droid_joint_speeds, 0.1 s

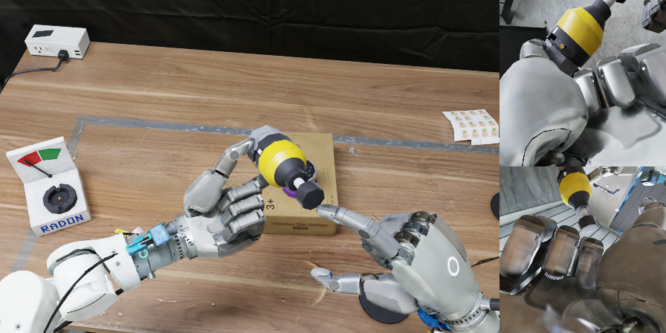R joints -79 -41 -7 -122 -58 40 -46, 311 -9 336, 38 91 -18, -37 -3 -93, 77, tips -52 -124 234, -50 -214 234, -13 -144 130, 6 -146 130, 25 -150 123. L joints 71 23 -7 -118 -119 55 9, 437 68 335, 31 -54 78, 18 -78 -60, 48, tips -40 135 237, -40 193 237, -12 143 138, 9 144 134, 28 149 125. Camera 25 52 849, 60 6 -80, 9 -100 0

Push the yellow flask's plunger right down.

[0.03, 0.01, -0.02, 0.03, -0.01, 0.00, 0.00, 0.16, 0.000, 0.000, 0.000, 0.000, 0.000, 0.000, 0.000, 0.000, 0.000, 0.000, 0.000, 0.000, 0.000, 0.000, 0.000, 0.00, 0.00, 0.00, 0.00, 0.00, -0.01, -0.01, 1.00, 0.000, 0.000, 0.000, 0.000, 0.000, 0.000, 0.000, 0.000, 0.000, 0.000, 0.000, 0.000, 0.000, 0.000, 0.000]
